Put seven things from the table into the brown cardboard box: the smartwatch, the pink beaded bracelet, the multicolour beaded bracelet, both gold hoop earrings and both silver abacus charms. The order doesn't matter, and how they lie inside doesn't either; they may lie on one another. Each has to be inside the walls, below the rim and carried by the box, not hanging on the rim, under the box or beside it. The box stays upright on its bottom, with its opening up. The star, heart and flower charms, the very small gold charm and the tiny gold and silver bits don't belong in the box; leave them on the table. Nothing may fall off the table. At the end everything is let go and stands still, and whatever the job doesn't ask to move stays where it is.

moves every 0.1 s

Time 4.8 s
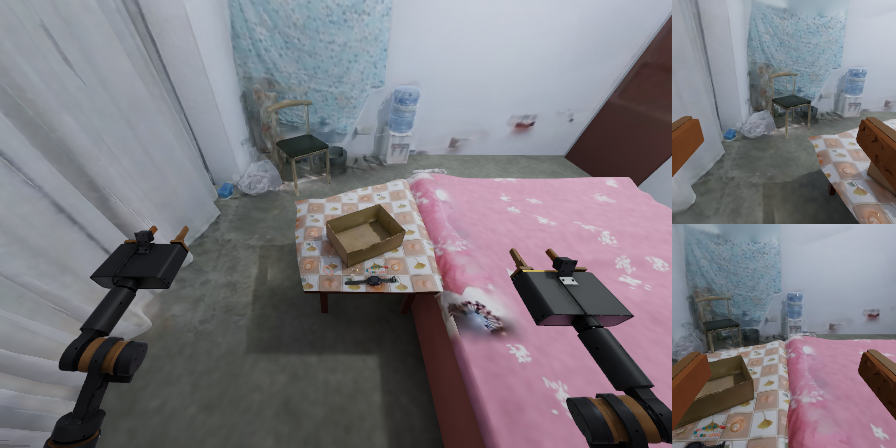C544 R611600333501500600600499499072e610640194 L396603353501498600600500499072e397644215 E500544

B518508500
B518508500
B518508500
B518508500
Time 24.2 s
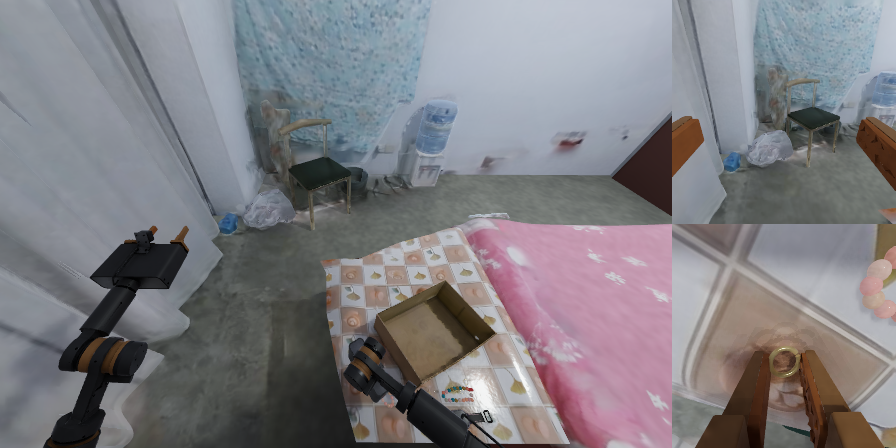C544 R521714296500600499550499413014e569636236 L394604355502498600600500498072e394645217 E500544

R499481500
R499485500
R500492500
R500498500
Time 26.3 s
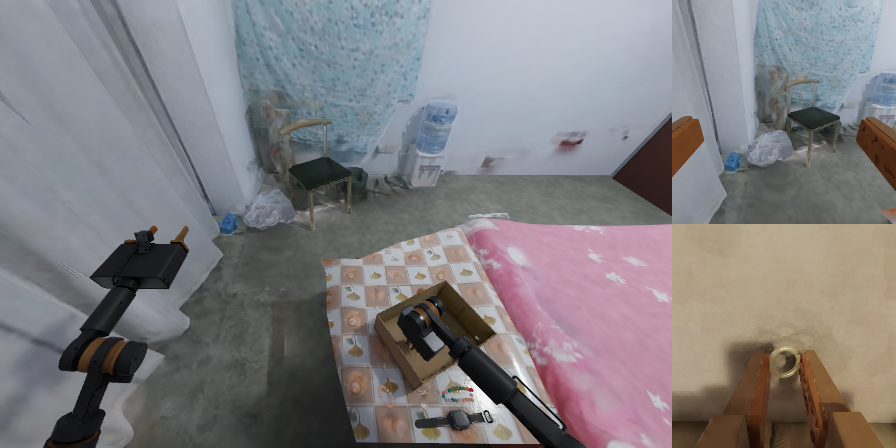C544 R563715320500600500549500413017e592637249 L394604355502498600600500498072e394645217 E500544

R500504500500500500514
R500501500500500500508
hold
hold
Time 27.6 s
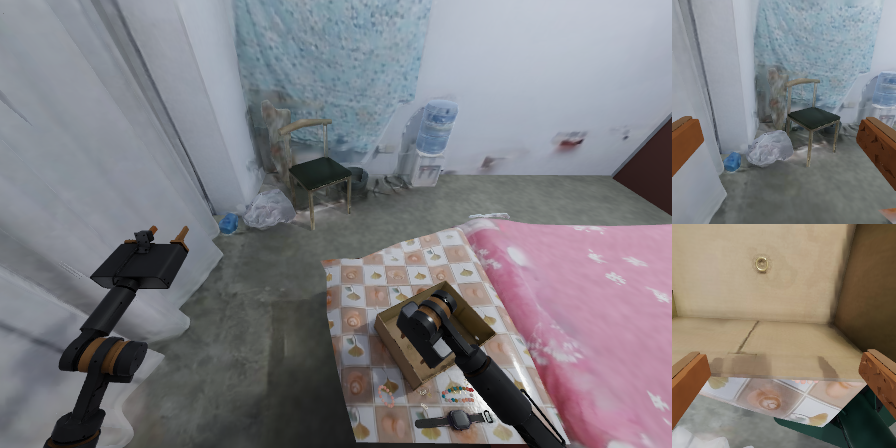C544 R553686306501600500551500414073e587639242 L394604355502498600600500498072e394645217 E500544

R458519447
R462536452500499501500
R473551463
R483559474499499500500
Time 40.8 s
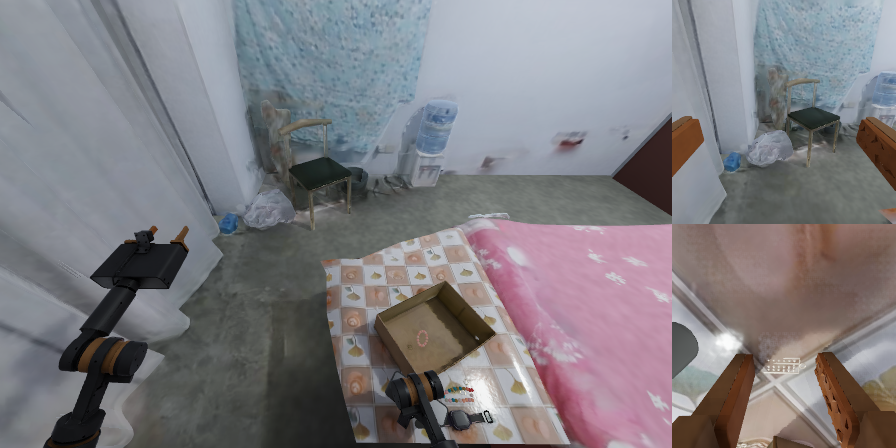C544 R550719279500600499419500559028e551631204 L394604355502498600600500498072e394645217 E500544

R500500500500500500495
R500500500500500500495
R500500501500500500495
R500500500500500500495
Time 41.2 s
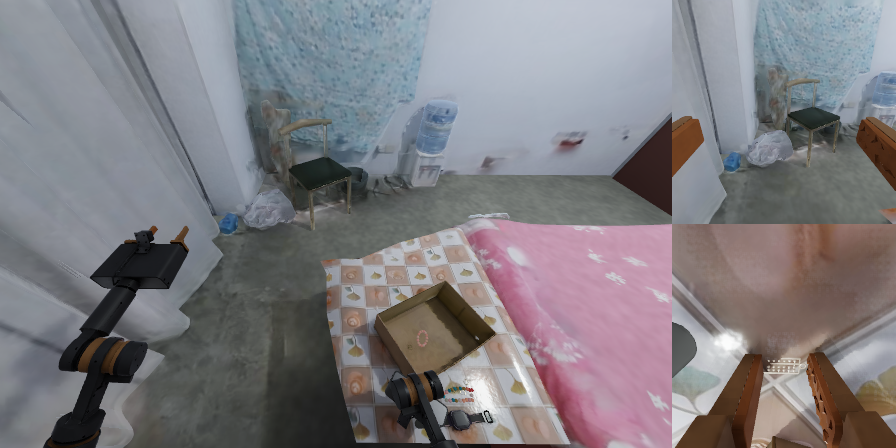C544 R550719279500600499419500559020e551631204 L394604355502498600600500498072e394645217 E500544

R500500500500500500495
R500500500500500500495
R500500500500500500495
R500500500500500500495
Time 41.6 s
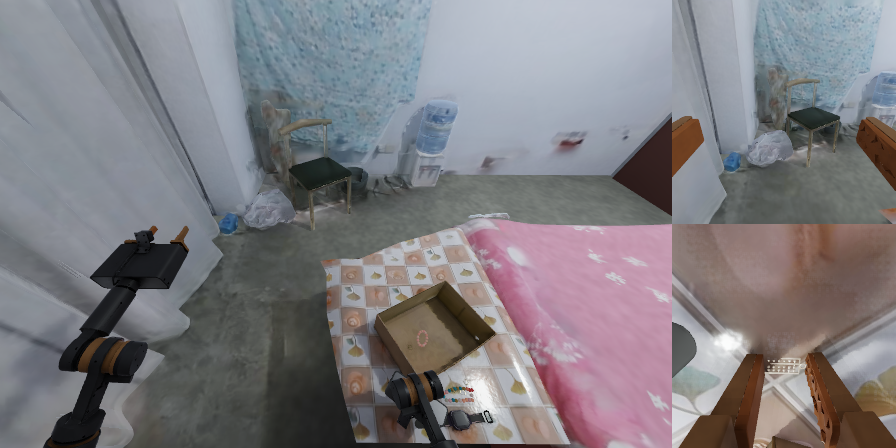C544 R550719279500600499419500559020e551631204 L394604355502498600600500498072e394645217 E500544

R500496500500500500508
R500492500
R500485500
R500479500
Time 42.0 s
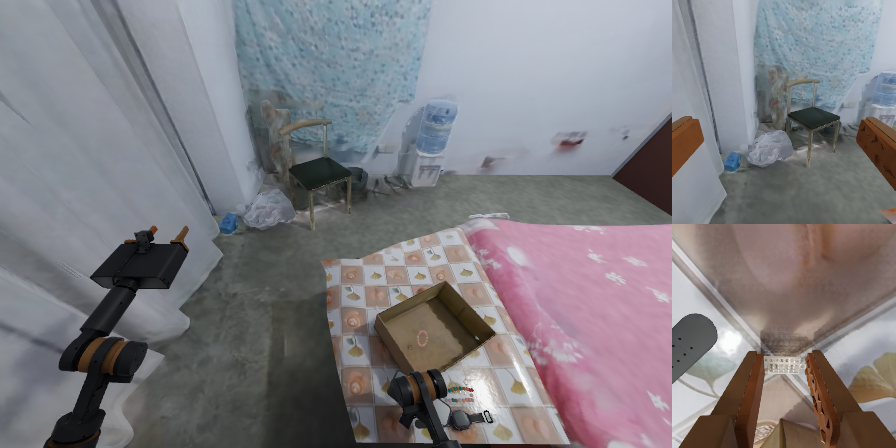C544 R551715279500600499419501559020e551631203 L394604355502498600600500498072e394645217 E500544

R499480501
R499484501
R500492500
R500498500
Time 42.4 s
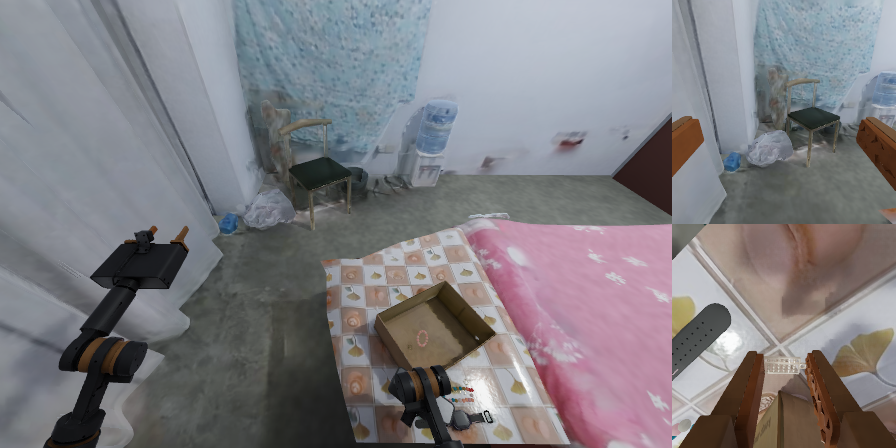C544 R551710279500600499419501559020e549630202 L394604355502498600600500498072e394645217 E500544

hold
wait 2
R503490499500496500500
R507481498500492500500
R514464498500485500500
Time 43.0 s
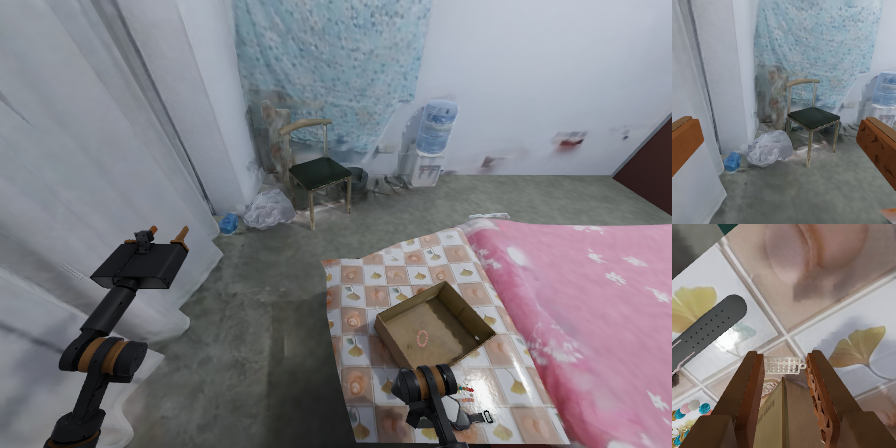C544 R553703278500600498414501551020e549630203 L394604355502498600600500498072e394645217 E500544

R521449497500478500500
R526453511501480500500
R529462524501483500500
R531478545501489500500
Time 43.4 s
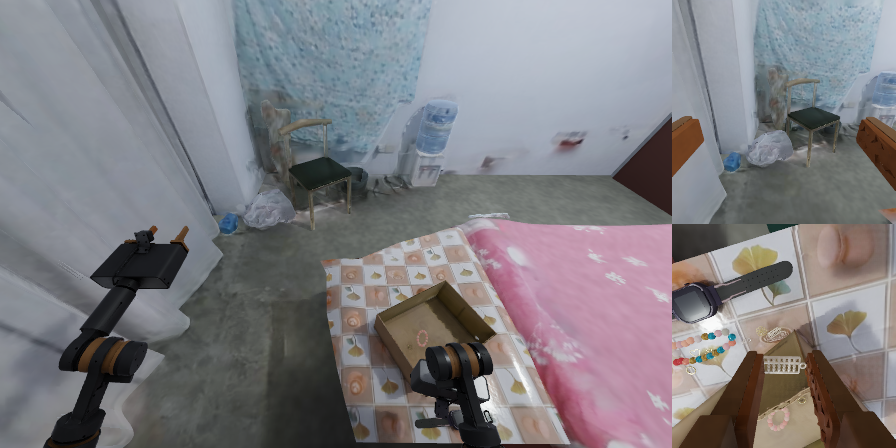C544 R561687281500600498403501526020e553633208 L394604355502498600600500498072e394645217 E500544

R532492559502494500500
R533497563501495499500
R532498563500496499500
R533498564501496500500
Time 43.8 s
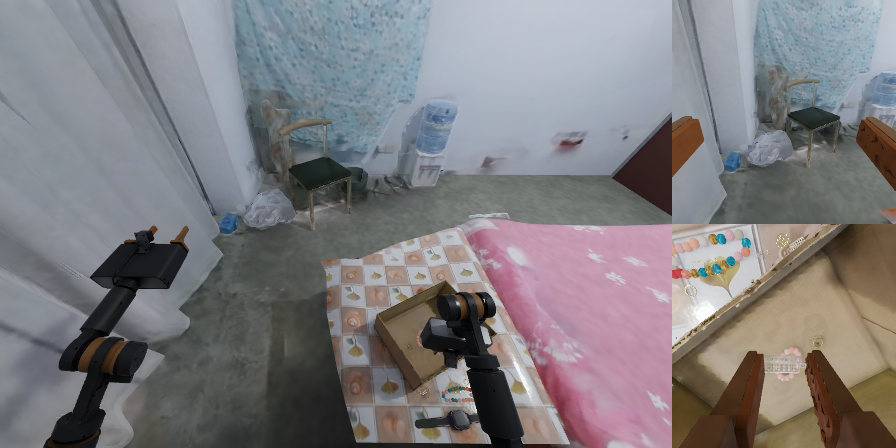C544 R574685306500600498402500518020e565637234 L394604355502498600600500498072e394645217 E500544

R533499563501496500500
R532503560500496499500
R530506557500495499500
R522525540
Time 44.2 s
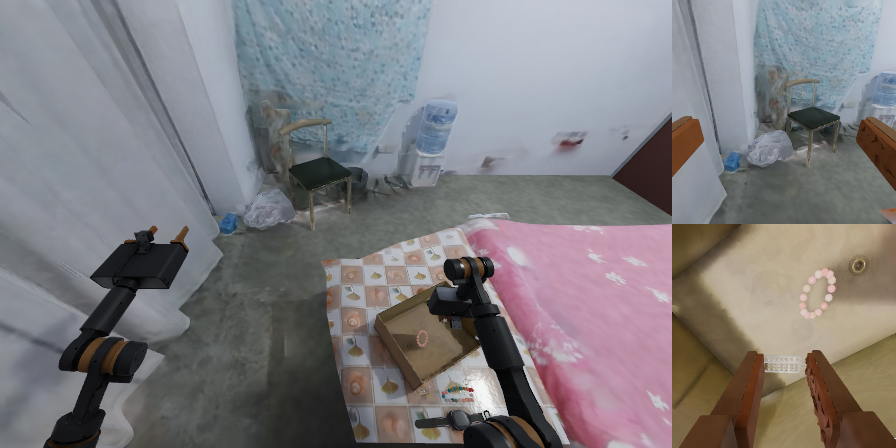C544 R589688334501600500401501510020e579633257 L394604355502498600600500498072e394645217 E500544

R514544524
R506556508
R503558501
R501545498
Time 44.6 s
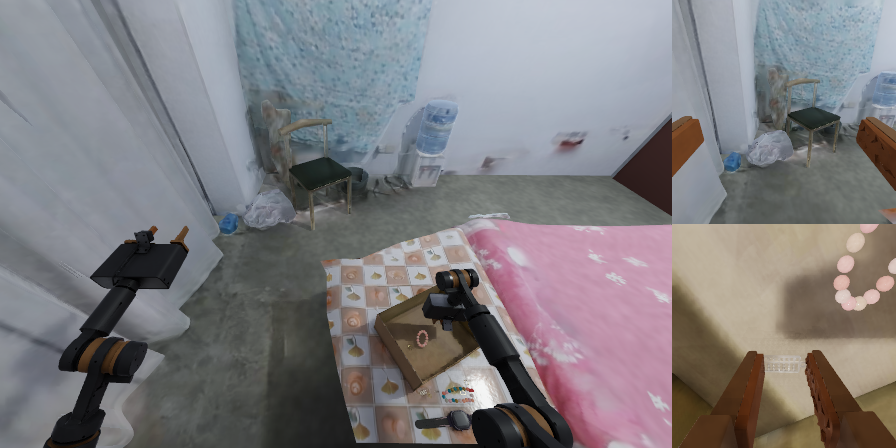C544 R591710338500600499400501510018e584632261 L394604355502498600600500498072e394645217 E500544

R501530498
R501514499500500500516e509501501
R501504499500500500516e508501499
R502501500500500499509
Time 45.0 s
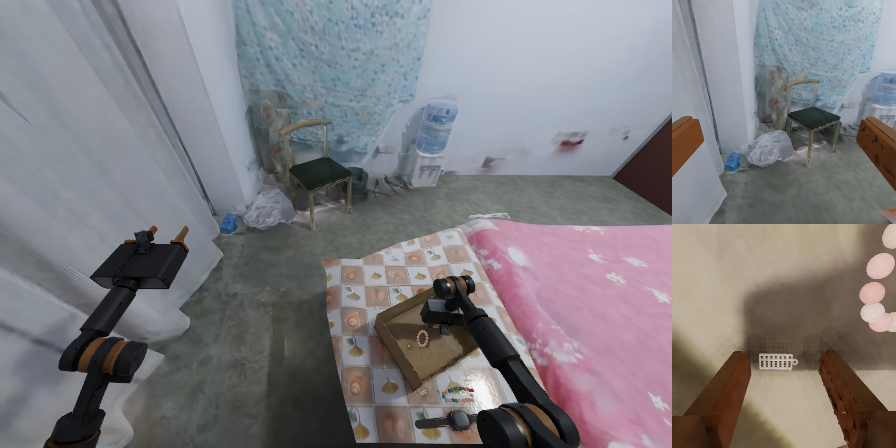C544 R591716337500600499401500510033e587632261 L394604355502498600600500498072e394645217 E500544

hold
hold
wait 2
R500489498
R501479495
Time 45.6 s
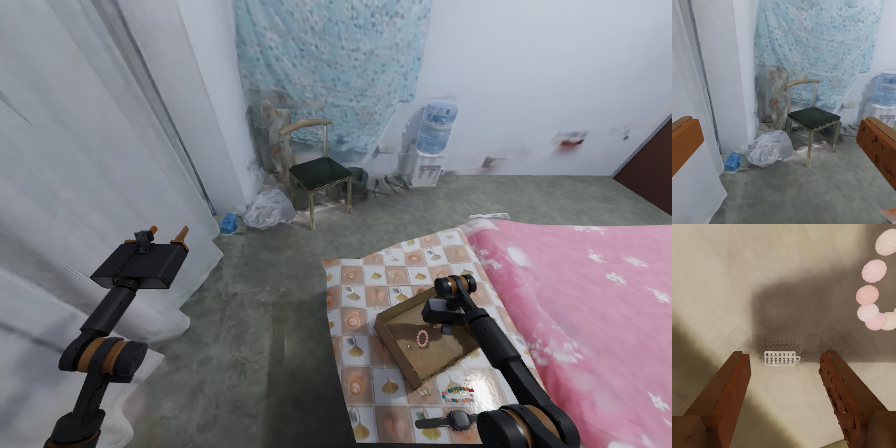C544 R591714337500600499401500511033e587632261 L394604355502498600600500498072e394645217 E500544

R503461491500500501495
R504447486500500501495
R507445475502500500495
R510449463503499500500
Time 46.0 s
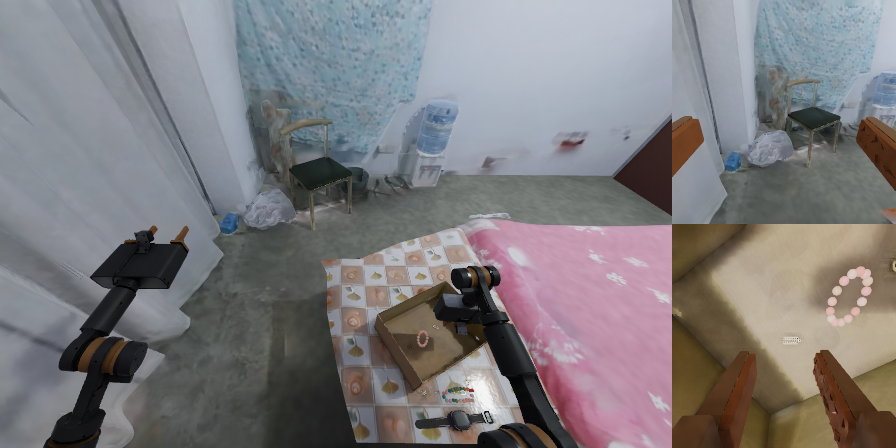C544 R594692328500600500401500510027e585636252 L394604355502498600600500498072e394645217 E500544

R515467449505498500500e505519452
R518482440506497500500e508520439
R519500434506497500500
R518510435506497500500
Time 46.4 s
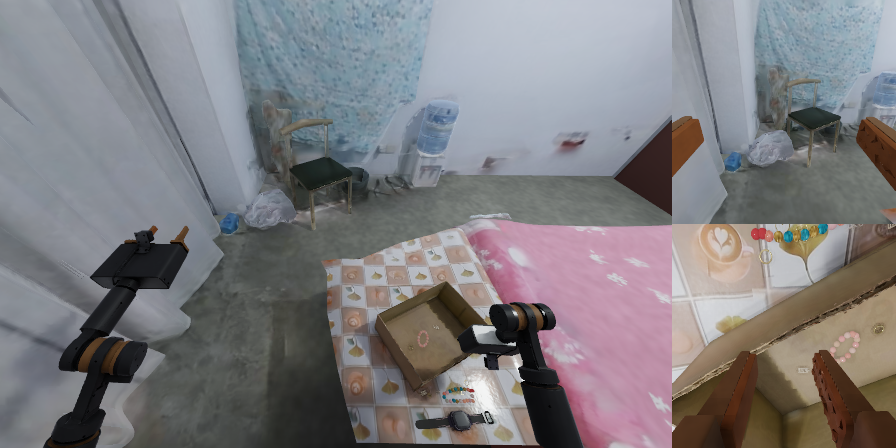C544 R601686304499600509400499506026e587643228 L394604355502498600600500498072e394645217 E500544

R514528451505498500500
R509541469504498500500
R502552486503498499500
R498559499503498499500
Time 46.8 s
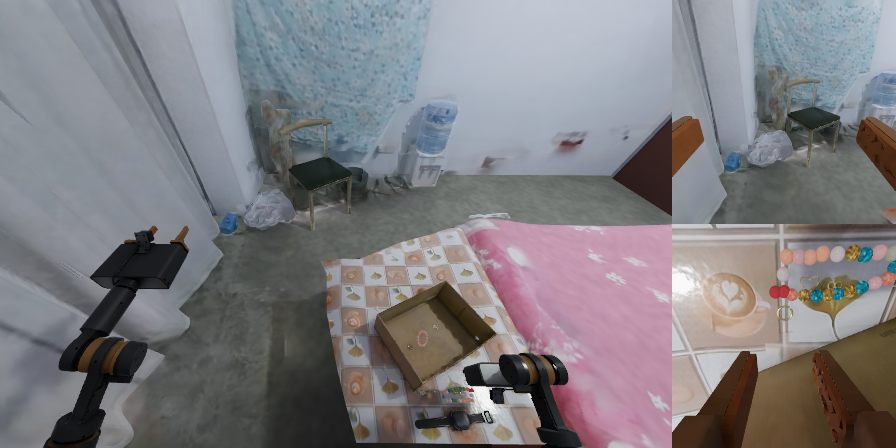C544 R603704294500599517400500502026e588644207 L394604355502498600600500498072e394645217 E500544

R497545504502498500500
R497529504
R499514503
R500504501
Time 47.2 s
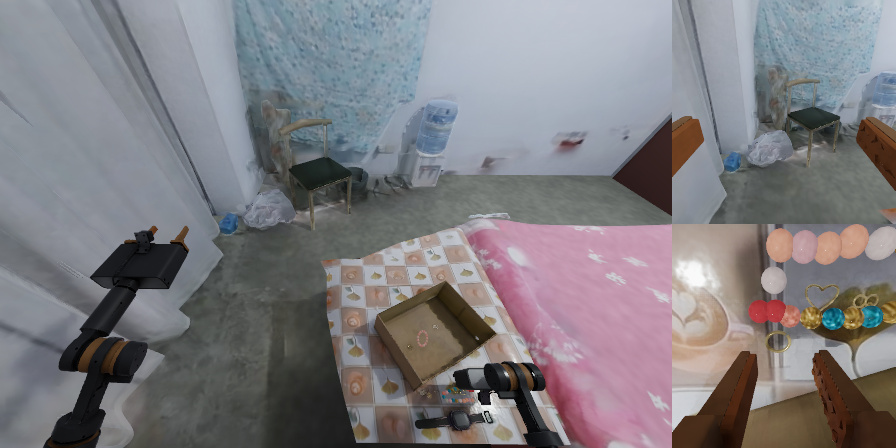C544 R602715295500598517400500501026e588644206 L394604355502498600600500498072e394645217 E500544

hold
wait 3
R500501500
R501502501501500500500
R501502501
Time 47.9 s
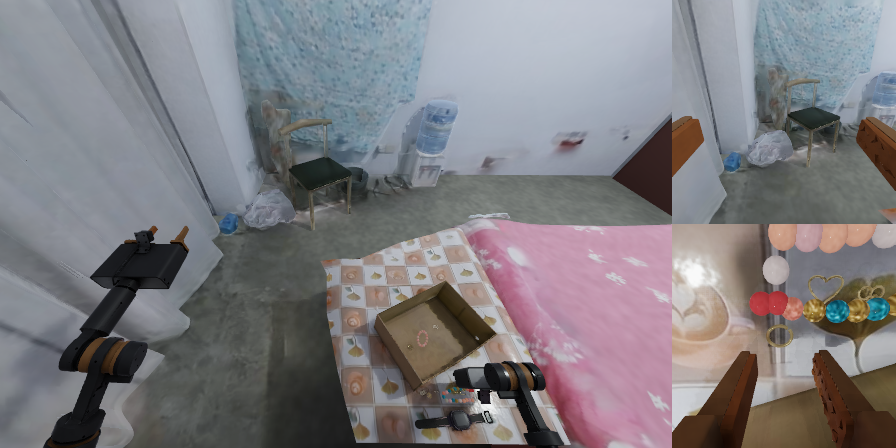C544 R602715296500598519400500501026e588644206 L394604355502498600600500498072e394645217 E500544

R501503500
R500503500
R500502500
R501503501
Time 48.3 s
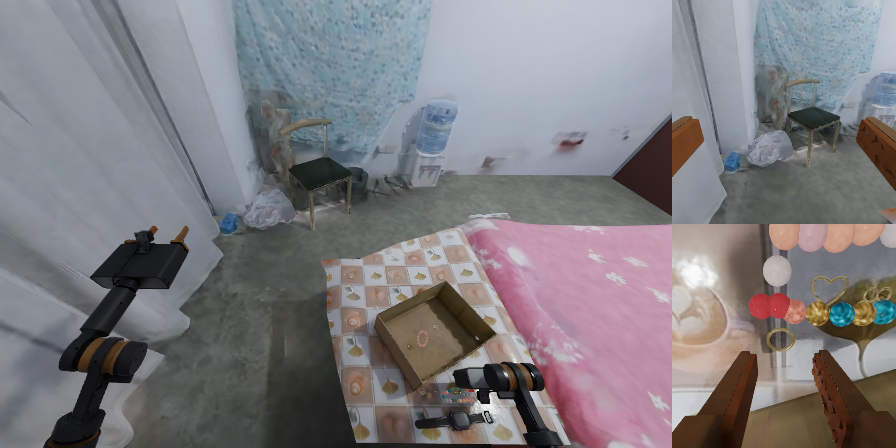C544 R603716296500598519400500501026e588644206 L394604355502498600600500498072e394645217 E500544

R501504501501499499500
R501502500
R500502500
R500503500
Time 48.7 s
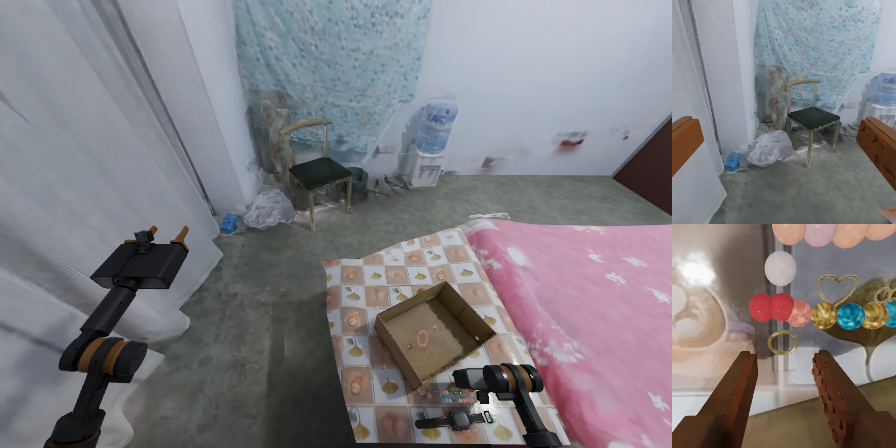C544 R603717296500598520400500501026e588644206 L394604355502498600600500498072e394645217 E500544

R500502500
R501502500
R501502500
R500502500
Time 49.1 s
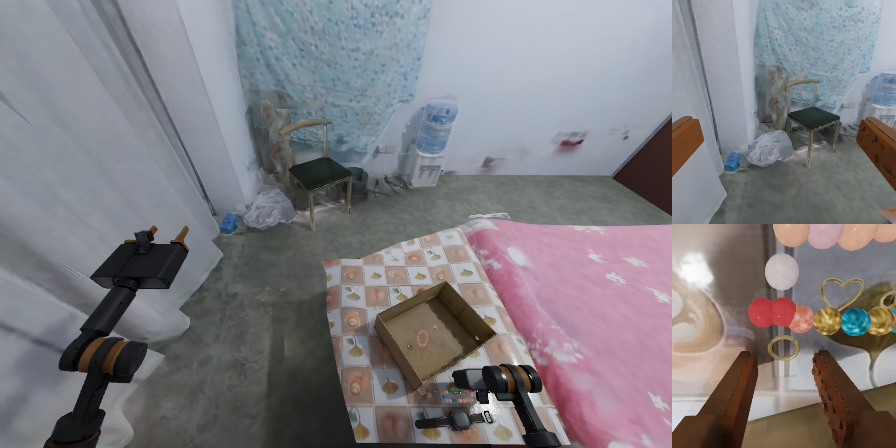C544 R603718296500598519400500500026e589644206 L394604355502498600600500498072e394645217 E500544

R500502500
R500502499
R500502499
R500502500
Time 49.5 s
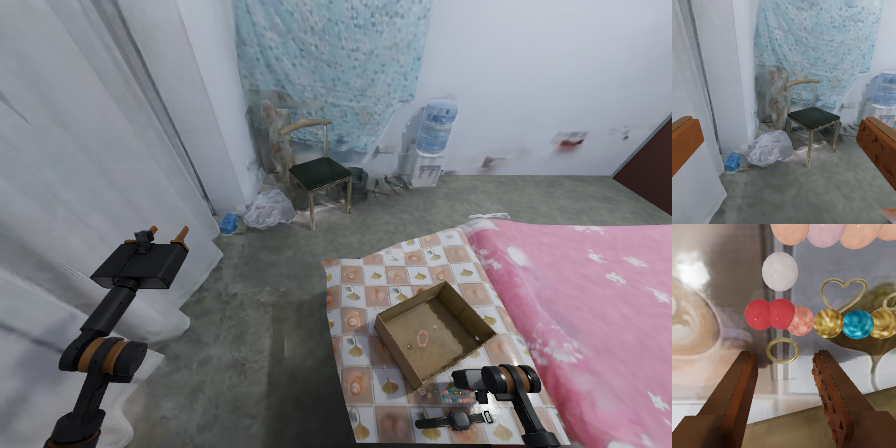C544 R603719296500598520400500500026e589644206 L394604355502498600600500498072e394645217 E500544

R500502500
R500500500
hold
hold
R500499499
R500498499
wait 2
R500501499
R500502499
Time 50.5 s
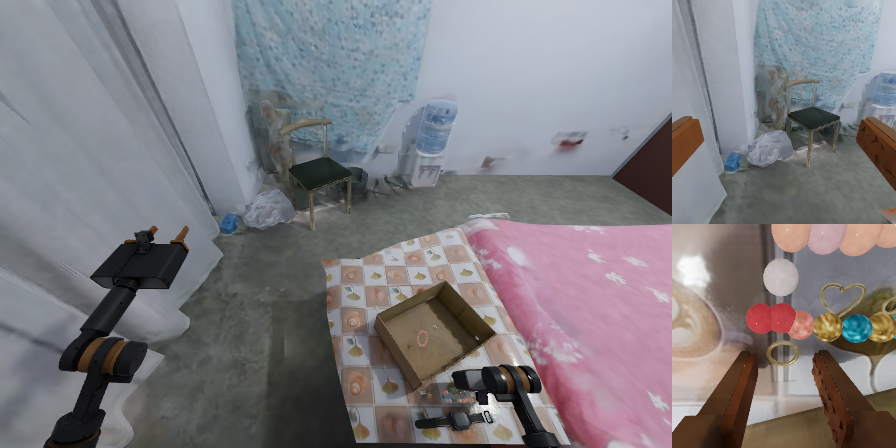C544 R603719296500598519400500500026e589644206 L394604355502498600600500498072e394645217 E500544

hold
R500501500
R500501500500500500495
R500501500500500500495
R501500500500500500495
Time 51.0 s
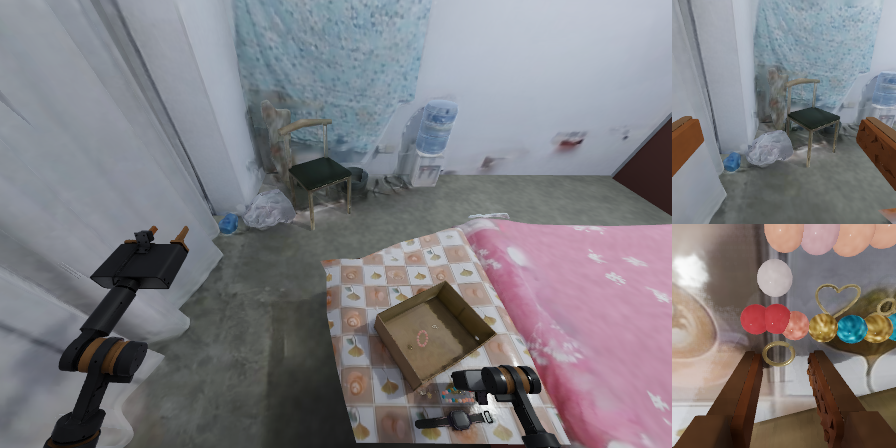C544 R602719296500598520400500500021e588644205 L394604355502498600600500498072e394645217 E500544

R500498500500500500495
R501499500500500500495
R500500500500500500495
R500500500500500500495
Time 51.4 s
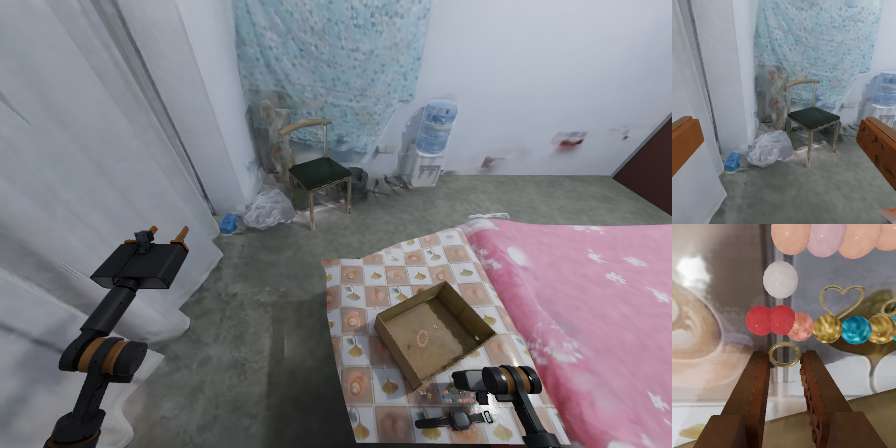C544 R603719296500598520400500500015e589644205 L394604355502498600600500498072e394645217 E500544

R500500499500500500495
R500500500500500500495
R500501500500500500495
R500496500500500500509
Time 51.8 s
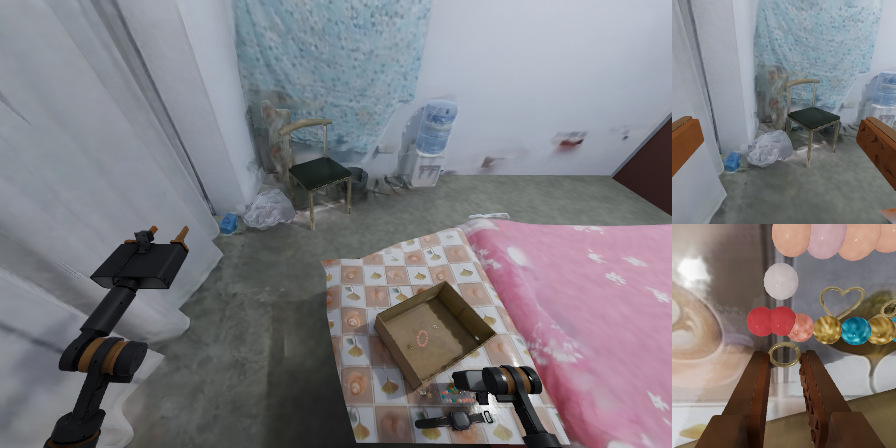C544 R603719296500598520400500500014e589644205 L394604355502498600600500498072e394645217 E500544

R500492499
R500485499
R500479498
R500480499
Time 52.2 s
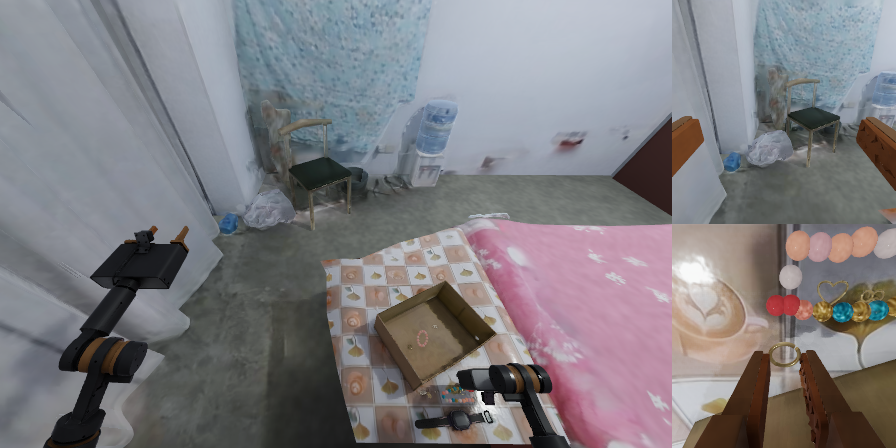C544 R604712295500598519400500501014e589644205 L394604355502498600600500498072e394645217 E500544

R500484499
R500492499
R499498500
hold
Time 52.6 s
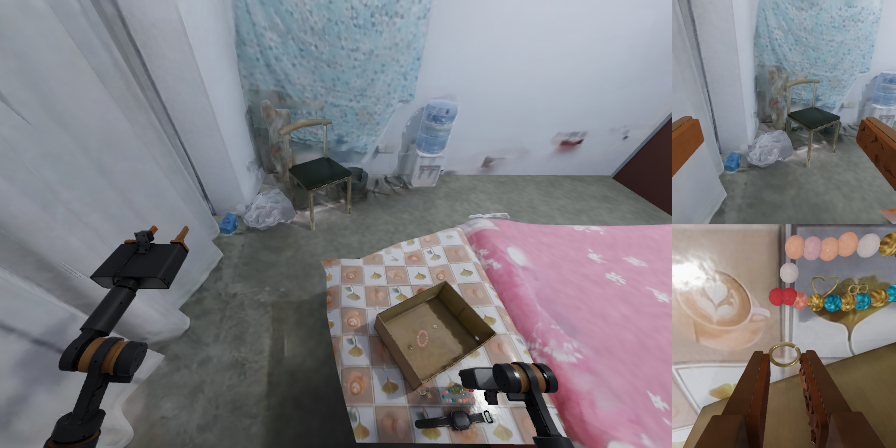C544 R604709295500598520400500501014e588643205 L394604355502498600600500498072e394645217 E500544

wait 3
R501490499499498499500
R501479498498497499500
R500460504497493499500
R498446509495489498500
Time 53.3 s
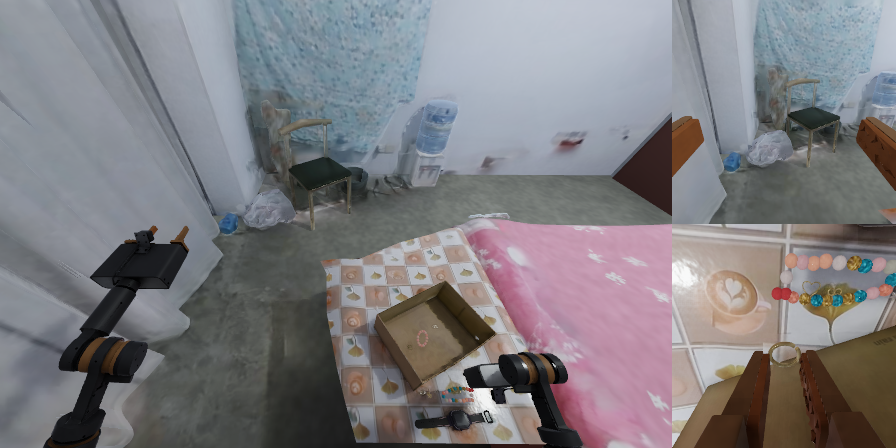C544 R603697294501599514400502492014e589644211 L394604355502498600600500498072e394645217 E500544

R492452531495487498500
R485464548494486499500
R481484560494485499500
R480501565493485499500
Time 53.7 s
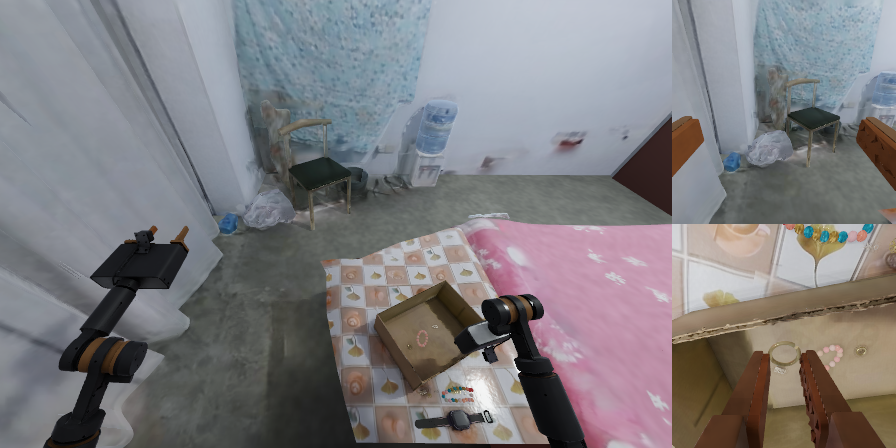C544 R598686310500600506403501474014e592642234 L394604355502498600600500498072e394645217 E500544

R483525555494489499500
R487542544497493499500
R493555522497496500500
R498559509
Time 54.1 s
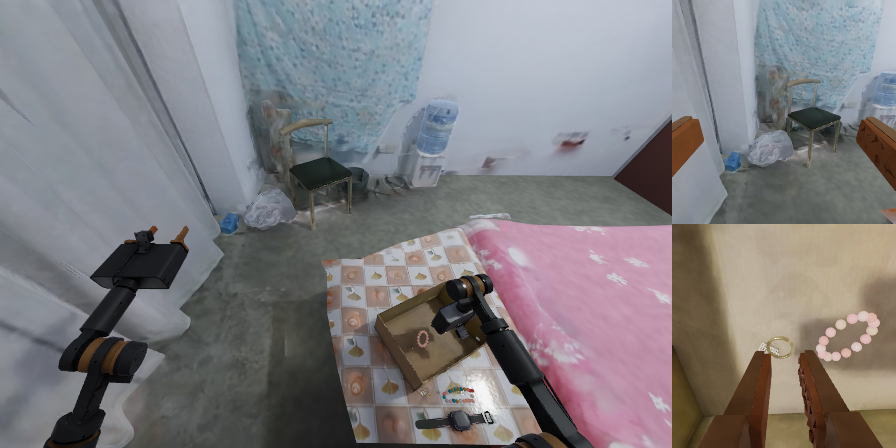C544 R592705330500600500408500462013e593637252 L394604355502498600600500498072e394645217 E500544

R500546500
R500530499
R500514500500500499515
R501504499500500499515
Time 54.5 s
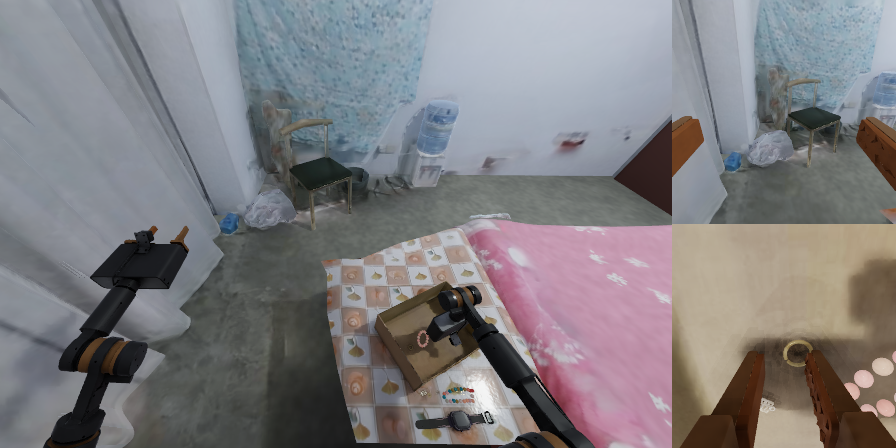C544 R592716329501600499408500462023e593637252 L394604355502498600600500498072e394645217 E500544

R500500499500500500508
hold
hold
hold
R500489500500498501500
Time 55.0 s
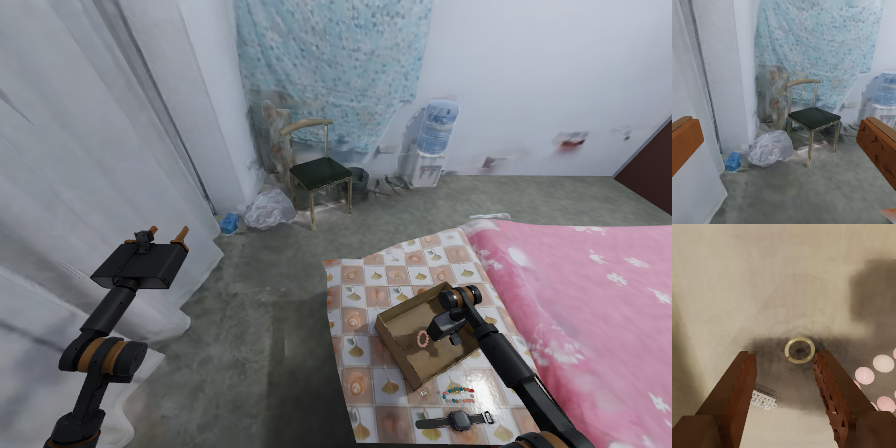C544 R592715329500600499408500461027e593637252 L394604355502498600600500498072e394645217 E500544

R500479500500495501500
R501459498501488502523
R502443495501482503523
R507443479501477503515
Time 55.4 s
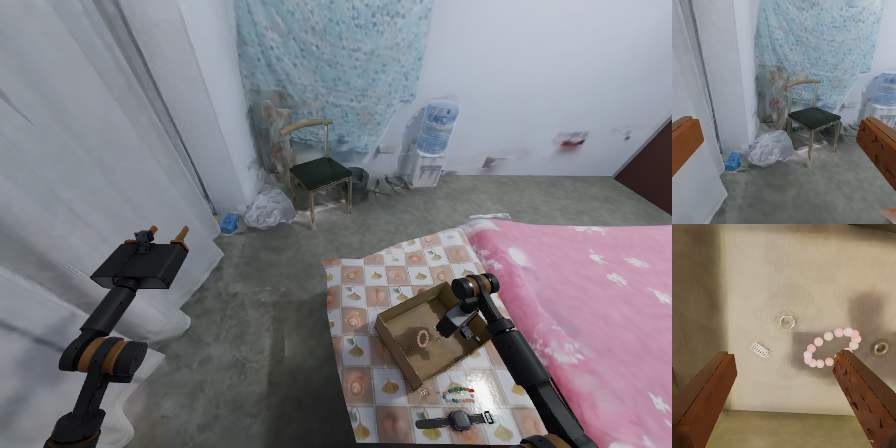C544 R592696326497600499418497442049e596638249 L394604355502498600600500498072e394645217 E500544

R511449463502474504500
R515469446502473504500
R517486437503472504500
R518502432502471504500
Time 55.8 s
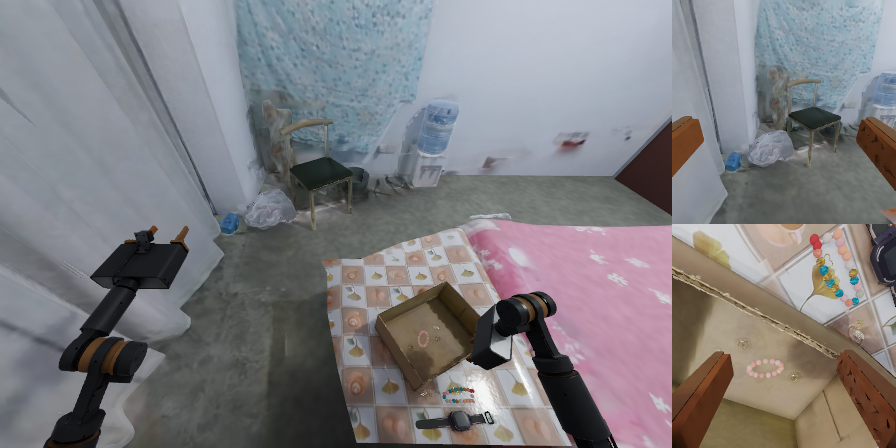C544 R598685303490600500450495414050e606642232 L394604355502498600600500498072e394645217 E500544

R519509432503471504500
R515524447503476503500
R511536462502480503500
R505548483501481503500
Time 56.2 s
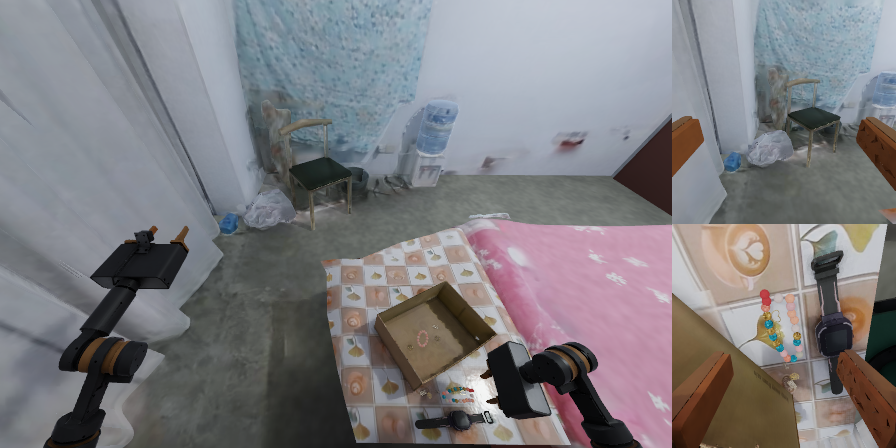C544 R603696285484599500484498401050e616642210 L394604355502498600600500498072e394645217 E500544

R501557499502482502500
R498545505502487501500
R498530506500493500500
R498514504500497500500
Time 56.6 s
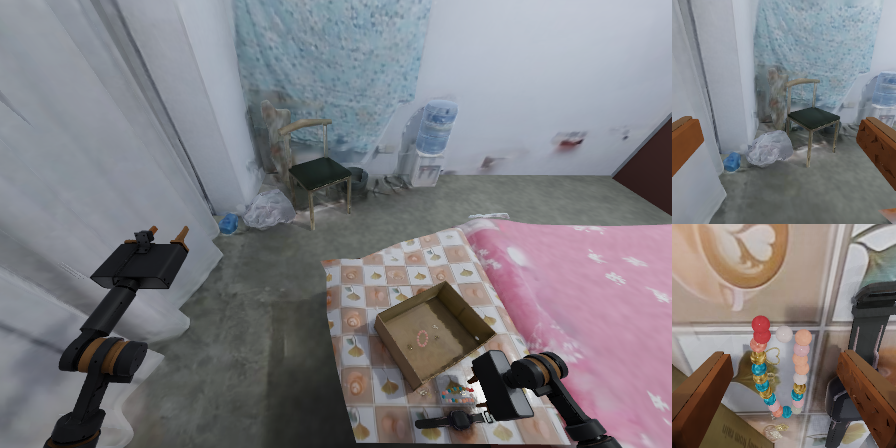C544 R602713286483599499500499400050e618641209 L394604355502498600600500498072e394645217 E500544

R499503501
hold
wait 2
R500503500
R499506500
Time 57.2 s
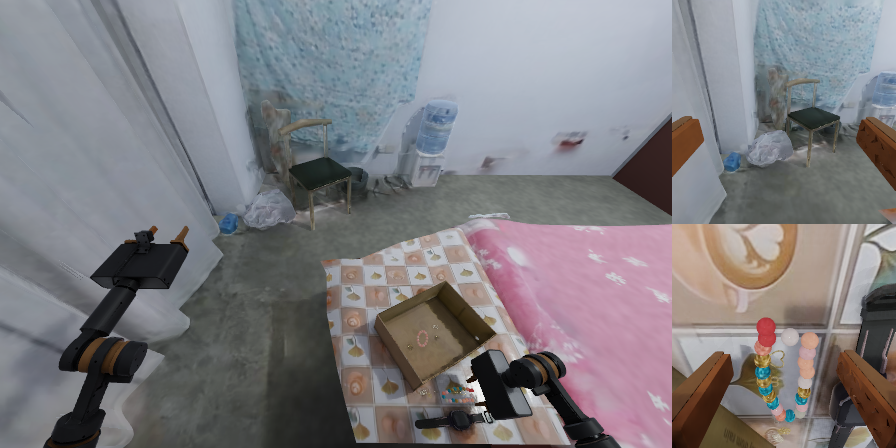C544 R602714287483599500501500400050e618641210 L394604355502498600600500498072e394645217 E500544

R499509500500499500500
R498511500
R498510500
R499508500499499500500
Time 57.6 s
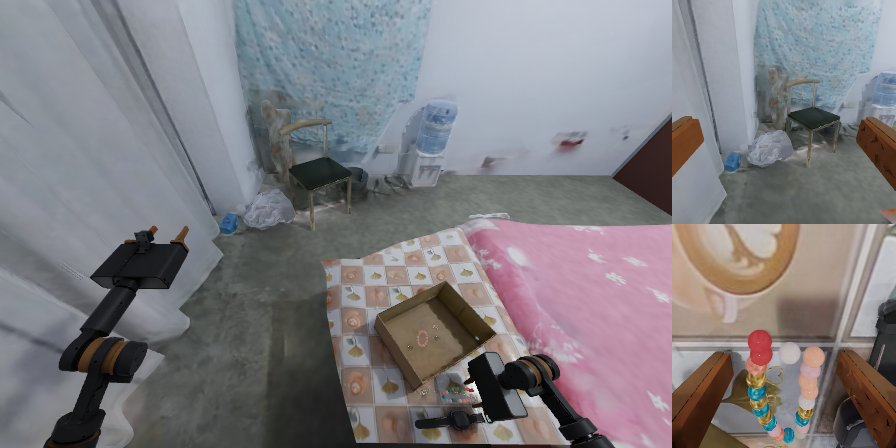C544 R602718286483599499502499400050e618641210 L394604355502498600600500498072e394645217 E500544

R500504500499499500495
R500501500500500500495
R500500500500500500495
R500500500500500500495
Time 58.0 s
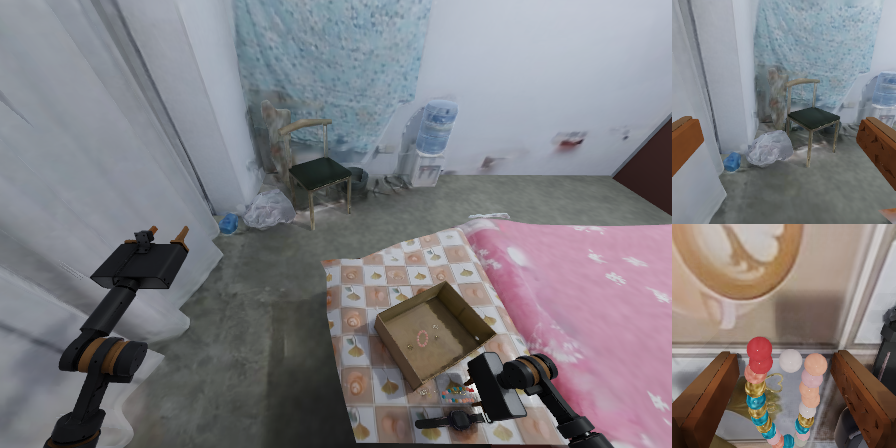C544 R602718286483599499502499400043e618641210 L394604355502498600600500498072e394645217 E500544

R500500500500500500495
R500500500500500500495
R500500500500500500495
R500500500500500500495
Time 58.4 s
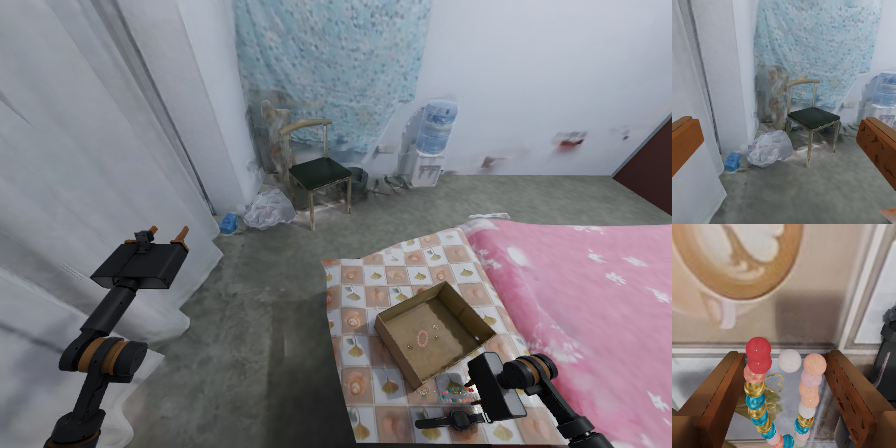C544 R602718286483599499502499400037e618641210 L394604355502498600600500498072e394645217 E500544

R500500500500500500495
R500500500500500500495
R500500500500500500495
R500496500500500500507
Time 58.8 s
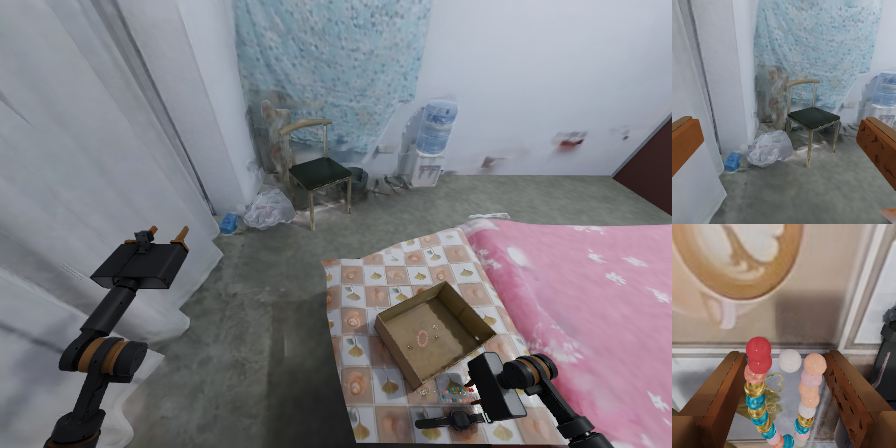C544 R602718286483599499502499400036e618641210 L394604355502498600600500498072e394645217 E500544

R501492500
R502485500
R502479501
R502481501
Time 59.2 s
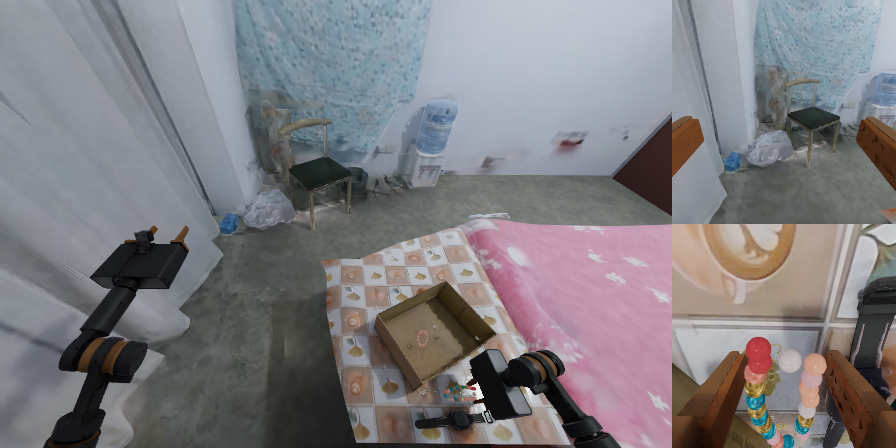C544 R602712286483598499503499400036e618641210 L394604355502498600600500498072e394645217 E500544

R501485501
R501492501
R500498500
R500500500
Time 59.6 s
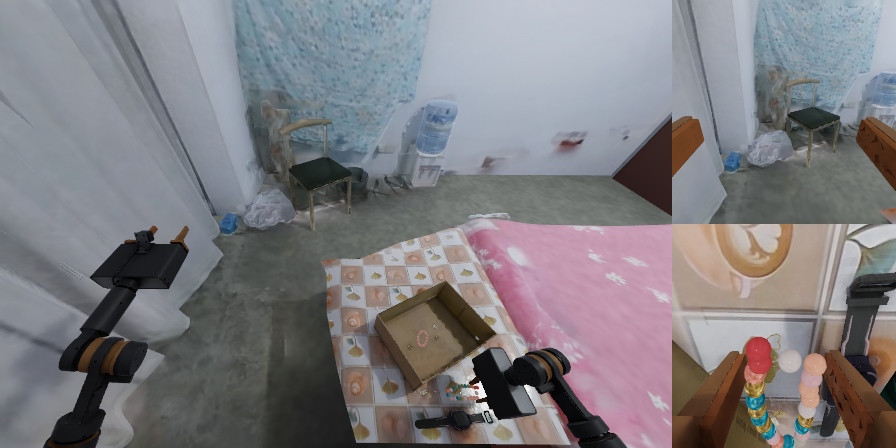C544 R602709286483598499503499400036e619641210 L394604355502498600600500498072e394645217 E500544

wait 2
R501490497
R502480495
R502462498
R502449501
